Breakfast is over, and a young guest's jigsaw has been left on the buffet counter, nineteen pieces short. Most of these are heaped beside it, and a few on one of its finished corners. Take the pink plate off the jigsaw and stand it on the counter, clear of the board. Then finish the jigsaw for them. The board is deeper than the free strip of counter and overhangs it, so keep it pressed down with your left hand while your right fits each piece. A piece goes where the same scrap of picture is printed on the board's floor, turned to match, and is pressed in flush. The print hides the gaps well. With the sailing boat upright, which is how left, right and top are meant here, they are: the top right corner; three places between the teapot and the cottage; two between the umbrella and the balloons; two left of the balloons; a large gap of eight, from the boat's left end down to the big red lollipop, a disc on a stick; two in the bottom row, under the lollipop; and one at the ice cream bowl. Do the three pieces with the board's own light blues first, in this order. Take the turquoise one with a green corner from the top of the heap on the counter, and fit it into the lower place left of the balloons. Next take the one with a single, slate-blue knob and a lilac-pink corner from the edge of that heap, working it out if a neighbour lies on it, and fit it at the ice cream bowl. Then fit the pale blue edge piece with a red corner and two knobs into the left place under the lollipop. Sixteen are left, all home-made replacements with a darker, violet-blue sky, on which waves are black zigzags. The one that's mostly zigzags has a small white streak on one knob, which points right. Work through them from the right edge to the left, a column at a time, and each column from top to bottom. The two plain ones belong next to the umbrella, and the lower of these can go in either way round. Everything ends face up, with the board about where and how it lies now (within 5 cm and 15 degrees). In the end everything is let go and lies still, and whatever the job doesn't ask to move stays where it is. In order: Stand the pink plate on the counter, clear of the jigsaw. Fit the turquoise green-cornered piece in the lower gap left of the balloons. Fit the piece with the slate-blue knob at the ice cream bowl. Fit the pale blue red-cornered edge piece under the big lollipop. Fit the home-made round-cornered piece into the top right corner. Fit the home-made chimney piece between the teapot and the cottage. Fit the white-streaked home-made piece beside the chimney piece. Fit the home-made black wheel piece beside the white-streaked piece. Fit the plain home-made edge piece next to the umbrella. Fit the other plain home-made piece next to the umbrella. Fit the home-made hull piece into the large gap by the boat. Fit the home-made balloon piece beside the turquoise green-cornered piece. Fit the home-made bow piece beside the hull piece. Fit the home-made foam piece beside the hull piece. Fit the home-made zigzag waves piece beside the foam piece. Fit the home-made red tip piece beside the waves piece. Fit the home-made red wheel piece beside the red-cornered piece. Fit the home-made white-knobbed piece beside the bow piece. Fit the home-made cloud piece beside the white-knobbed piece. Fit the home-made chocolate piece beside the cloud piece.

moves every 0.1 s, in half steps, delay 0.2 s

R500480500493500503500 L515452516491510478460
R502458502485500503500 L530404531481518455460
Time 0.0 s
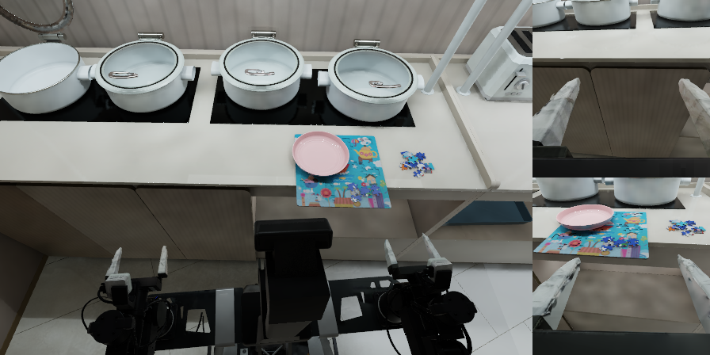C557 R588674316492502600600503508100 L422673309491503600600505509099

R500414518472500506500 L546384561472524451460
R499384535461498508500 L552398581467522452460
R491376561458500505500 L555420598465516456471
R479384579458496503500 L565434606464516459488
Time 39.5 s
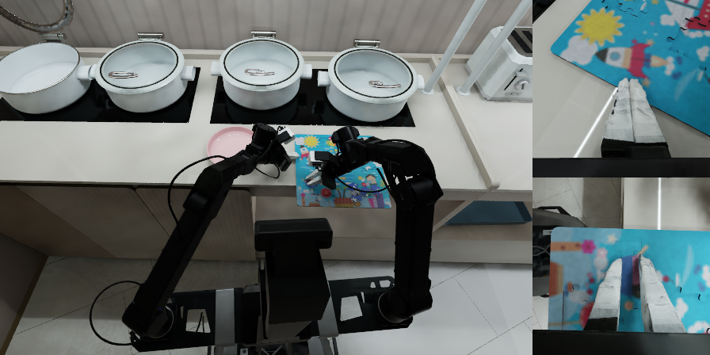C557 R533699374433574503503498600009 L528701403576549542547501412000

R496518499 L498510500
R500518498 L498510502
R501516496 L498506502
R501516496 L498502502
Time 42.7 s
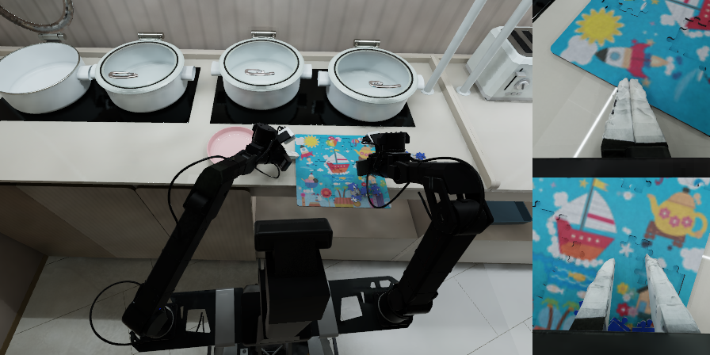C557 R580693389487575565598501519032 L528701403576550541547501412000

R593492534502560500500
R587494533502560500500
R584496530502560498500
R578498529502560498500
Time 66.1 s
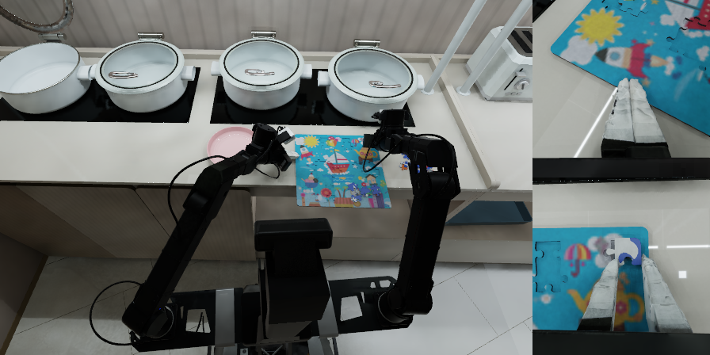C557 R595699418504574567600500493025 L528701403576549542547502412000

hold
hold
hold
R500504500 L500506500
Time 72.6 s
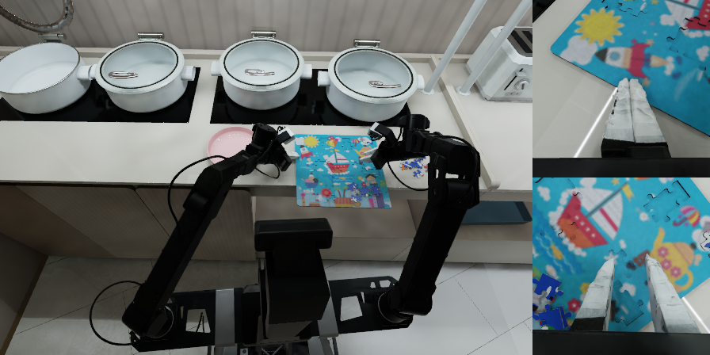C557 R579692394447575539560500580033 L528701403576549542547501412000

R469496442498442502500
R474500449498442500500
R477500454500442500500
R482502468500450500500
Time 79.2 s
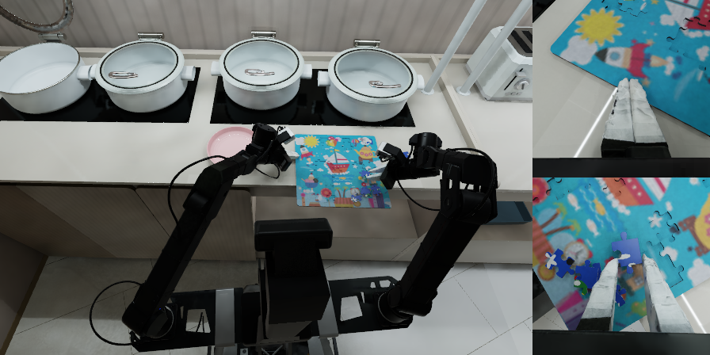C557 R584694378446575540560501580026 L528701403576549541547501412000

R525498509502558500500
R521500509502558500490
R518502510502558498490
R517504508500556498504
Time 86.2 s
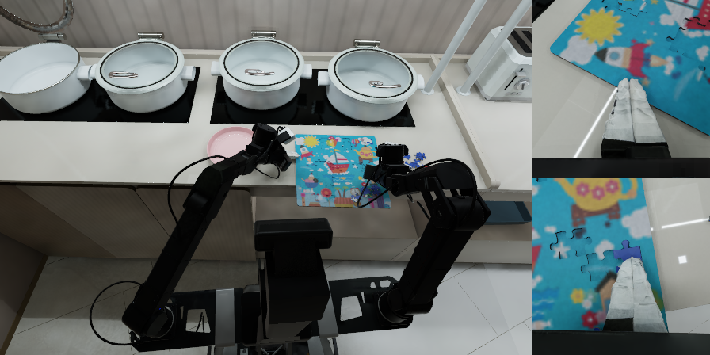C557 R593701387514574566598501478000 L528701403576549541547501412000

R500492498502500500500
R500484500504500501500
R500476500
R498470498498500500500
R515462505500504500533
R529452517506508499533
R570450525506514499523
R602450532506518501505
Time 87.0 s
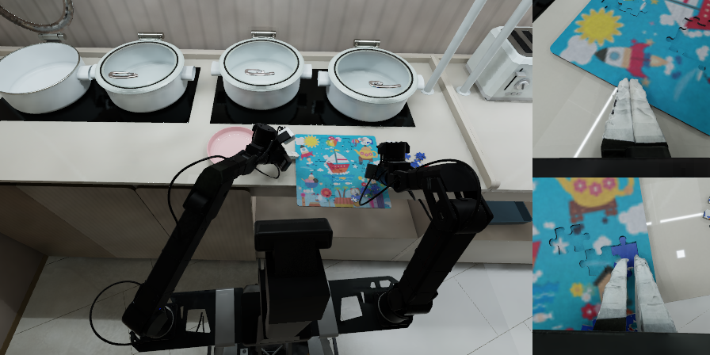C557 R595699386515576563597499477019 L528701403576549541547501412000

R609462534508520500500
R596482529506518499500
R568500517502514498500
R553506511502512498500
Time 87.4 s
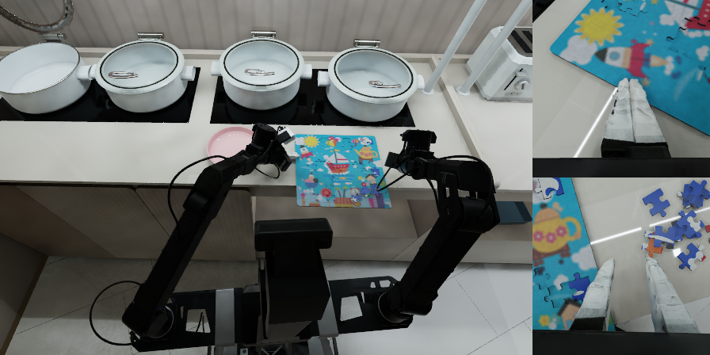C557 R612693391522575562594500466032 L528701403576549541547501412000

R532508505504506499500
R520508502
R511504498
R507506497
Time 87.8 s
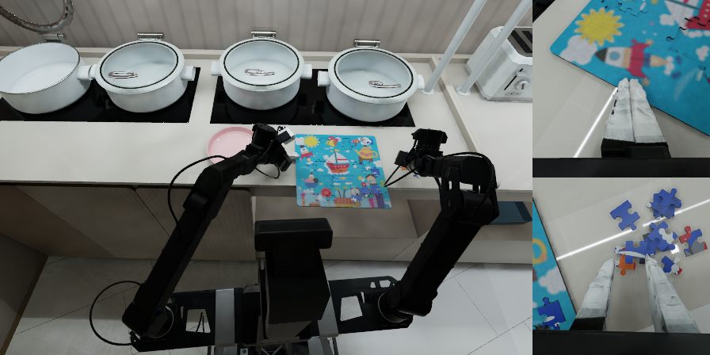C557 R621696392526575561592500460032 L528701403576549541547501412000

R504498499
R504494501
R502490502
R502490502
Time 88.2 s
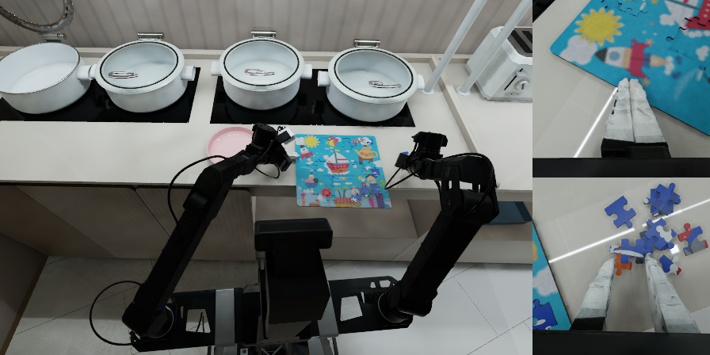C557 R622698392526575561592500460032 L528701403576549541547501412000

R502490502
R502490502
R502492502
R502494500
R502496500
hold
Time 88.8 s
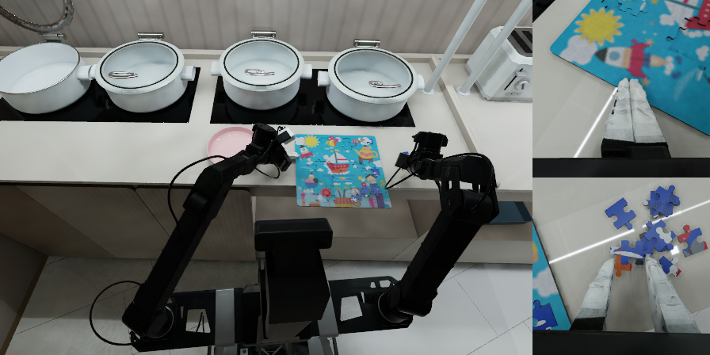C557 R622697392526574561592500460032 L528701403576549541547501412000

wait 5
R502506498
R504512499
R505518497
R504520499
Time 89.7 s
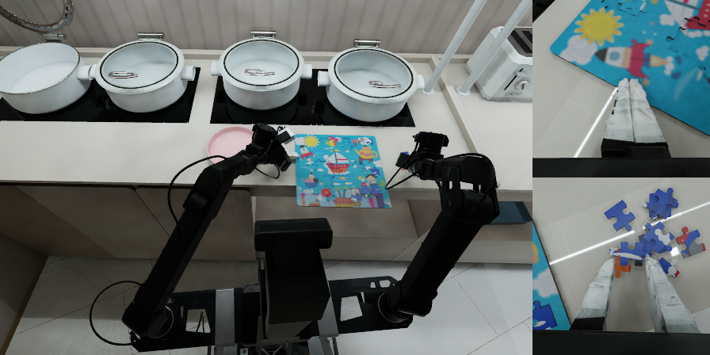C557 R622697392527574562592501460032 L528701403576549541547501412000

R504522499
R502522498
R500518498
R498514498
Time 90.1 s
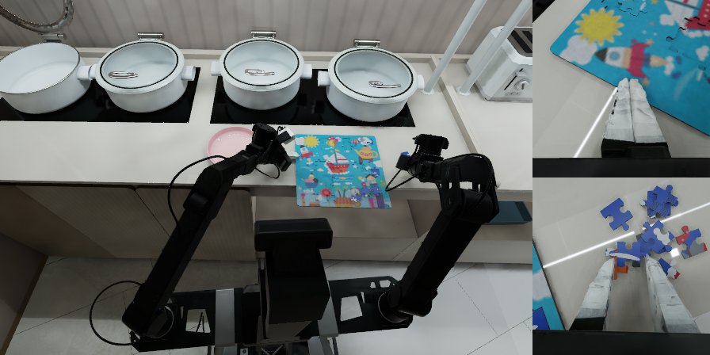C557 R623699392527573563592501460032 L528701403576549541547501412000

R498510498
R500508500
R500508500
R500506500
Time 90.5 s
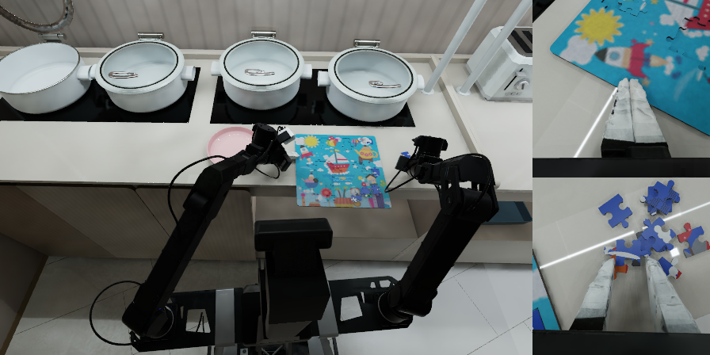C557 R623700392527573562592501460032 L528701403576549541547501412000

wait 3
R500504500
R500506500
R500506500
R498506498
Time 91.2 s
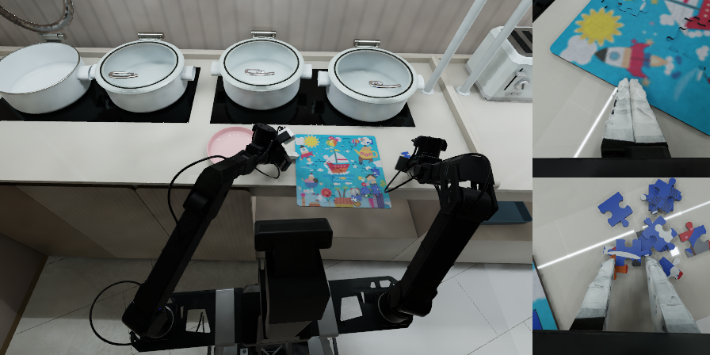C557 R623701392527574562592501460032 L528701403576549541547501412000

R498504498500500500486
R500502498498500500486
R498502498498500500492
R498502498498500500495
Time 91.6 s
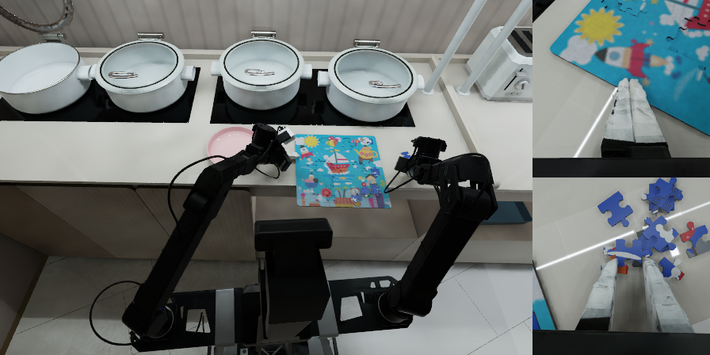C557 R623702392527573562592501460026 L528701403576549541547501412000

R498504498498500502495
R500502500500500502495
R500492500502500500505
R500484500504500499500
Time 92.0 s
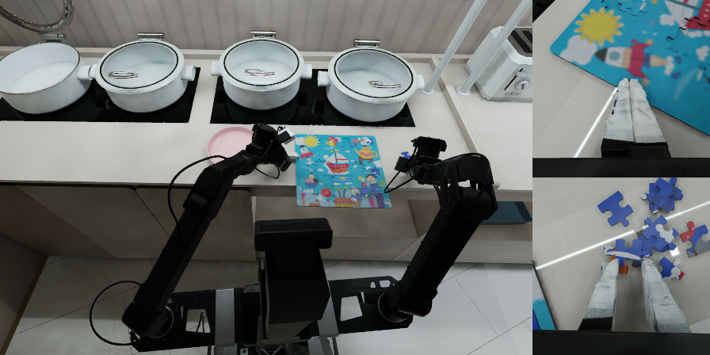C557 R623702392527574562592501460024 L528701403576549541547501412000

R500472500502500500500
R500464500498500500500
R501468504
R502478509
R501490504
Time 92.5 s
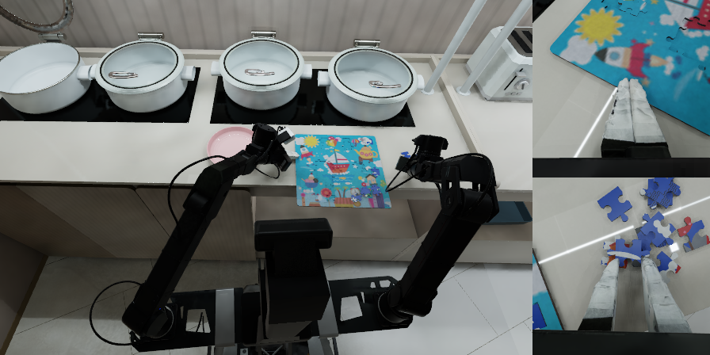C557 R623700391526576560592500460024 L528701403576549541547501412000

R501492504
R501492504
R501492504
R499492504
R500494502
R500496500
hold
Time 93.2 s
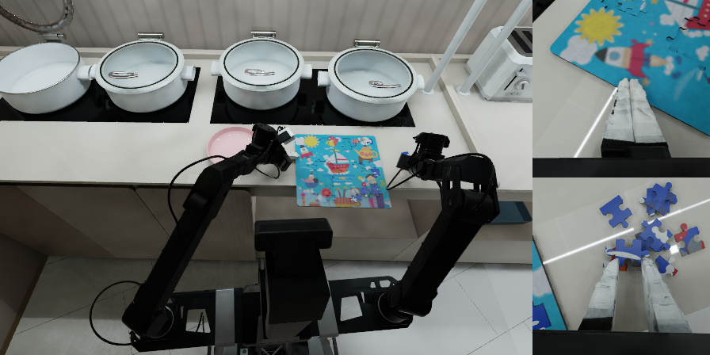C557 R623698391526575561592500460024 L528701403576549541547501412000

hold
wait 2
R451488491500484500500
R400476481500466500500
R364478475502458502500
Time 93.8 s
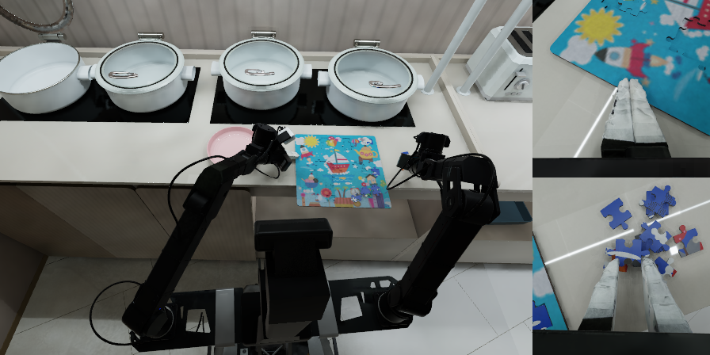C557 R622697391526574562592500461024 L528701403576549541547501412000

R363490471500462502500
R383512473498464500500
R399524476498464500500
R440530483498480502500
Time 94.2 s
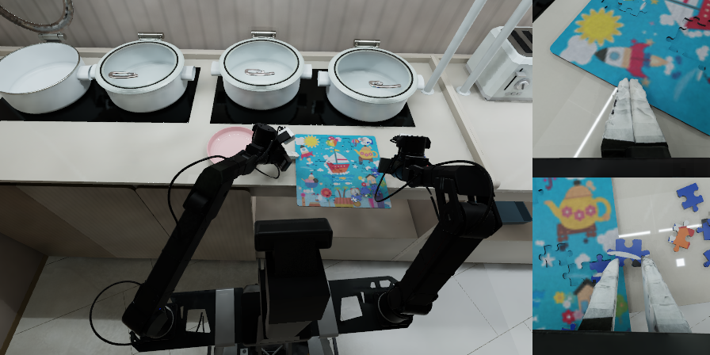C557 R599694387510574567599500485024 L528701403576549541547501412000

R472526490498492502500
R489522496
R493522496
R493518494
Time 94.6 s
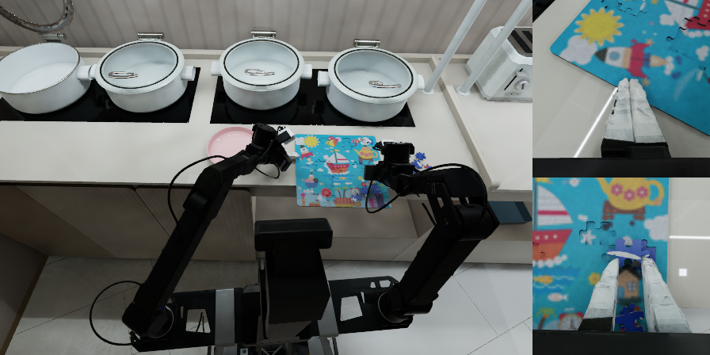C557 R588697385501573568600500498024 L528701403576549541547501412000

R495512495
R497508497
R498506498
R498506498
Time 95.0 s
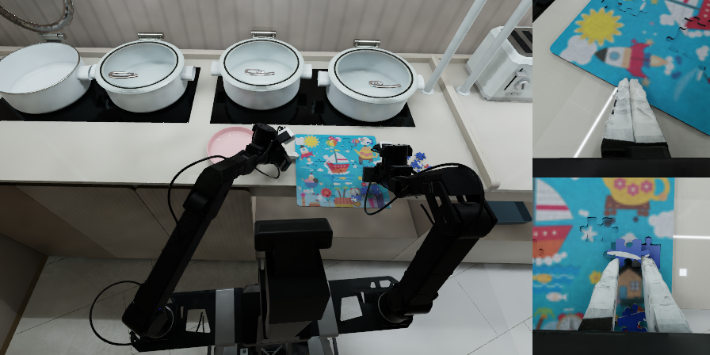C557 R588698385501573568600500498024 L528701403576549541547501412000

R498506498
R498506500
R498504500
hold
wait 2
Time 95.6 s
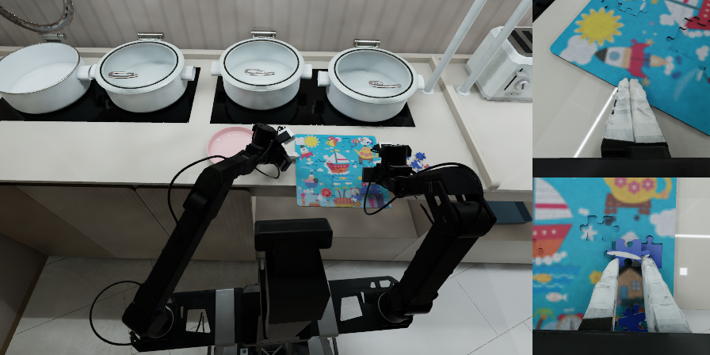C557 R587699385501574567600500498024 L528701403576549541547501412000

R496506499 L500506500
R492512498500502500500 L498512502
R495512497 L498510502
R498510498 L500510502
R500506500 L500510502
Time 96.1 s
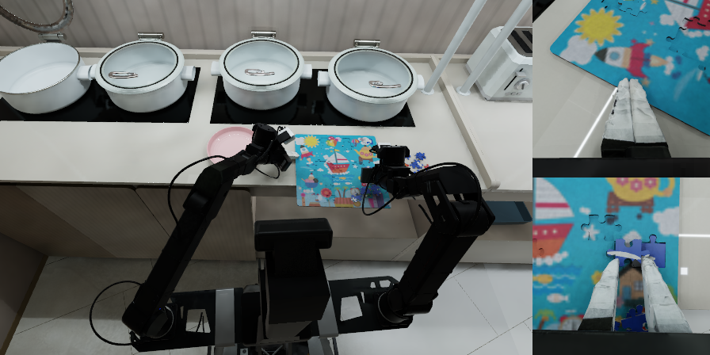C557 R587700385501574567600501498024 L528701403576550541547501412000

R500506500500500500514 L498510500
R500504498500500500509 L498510500
L498510500
L498510502
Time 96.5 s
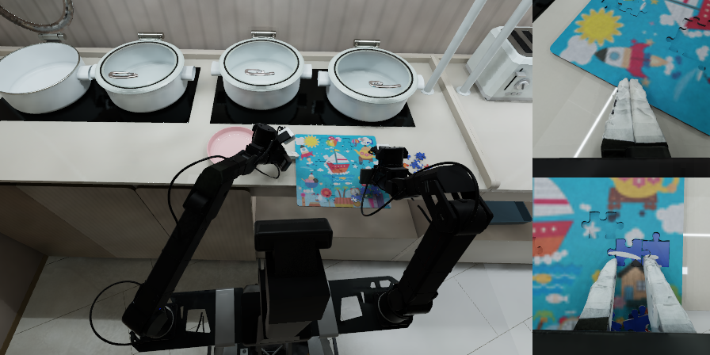C557 R586701385501574567600501498031 L528701403576549541547501412000

L498510502
L498510502
R502494500 L498508500
R502488500502500498500 L498506502
R502484500504500499500 L498502502
R502482502 L500502500
R500486502
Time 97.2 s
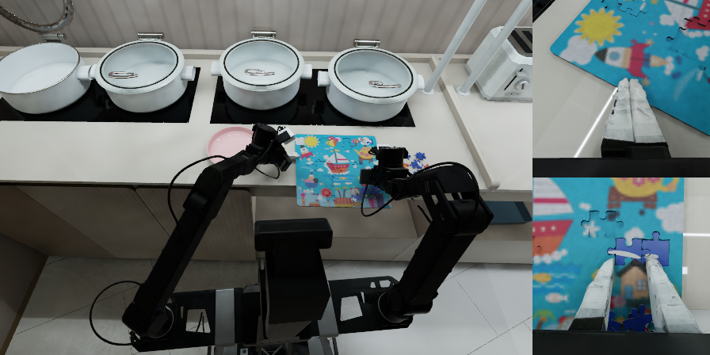C557 R586701384501574567600501497033 L528701403576549541547501412000

R500492502
R500494502
R502494502
R502492502
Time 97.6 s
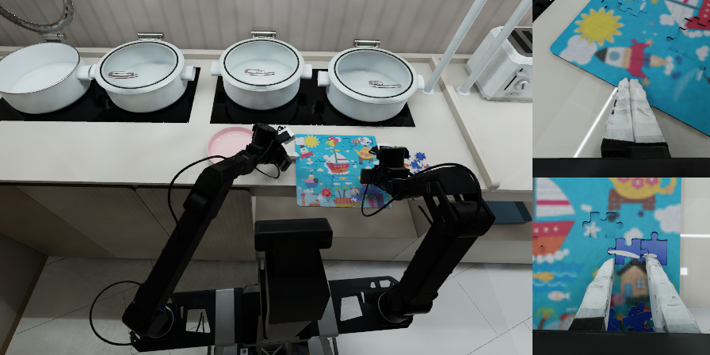C557 R586700384501573568600501497033 L528701403576550541547501412000

R500492502
R500494502
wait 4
R501502506498500500467 L498506502
R499506512496500501467 L498510502
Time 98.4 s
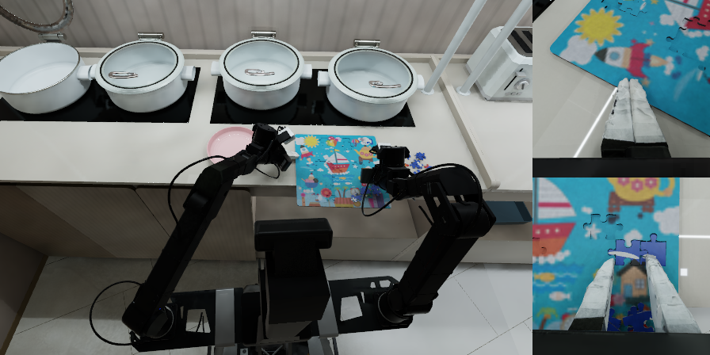C557 R586699384501573568600501497033 L528701403576550541547501412000

R499506512496500501481 L500510500
R501514506 L500510500
R502516502 L498510502
R502518500 L498506502
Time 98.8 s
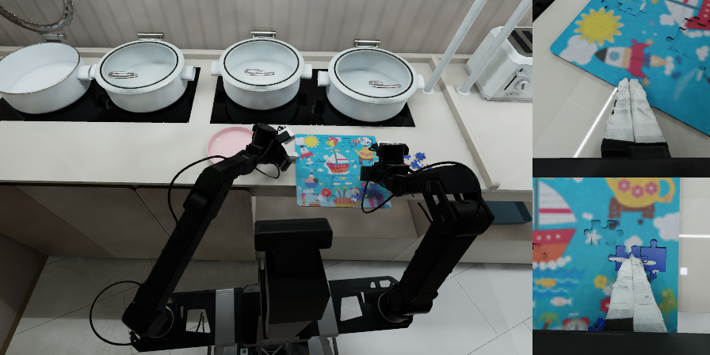C557 R586699386501574567600500497000 L528701403576550541547501412000

R500518498 L498502500
R501516496
R501512496
R503508497
